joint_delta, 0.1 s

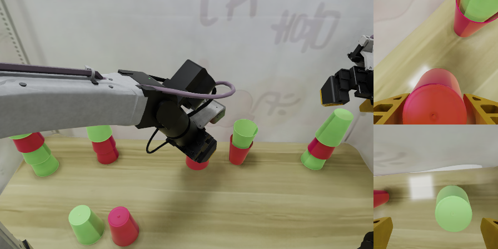R joints -6 74 75 -66 -6 3, 291 -325 221, 42 7 -90, -11 -99 -13, 82. L joints -49 96 68 -32 0 -1, 272 1 118, 34 -38 -86, -74 -67 0, 46. Camera -84 56 544, 70 -6 -71, -6 -100 2

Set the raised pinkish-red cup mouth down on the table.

R501514514497542482500 L501520462529493501490
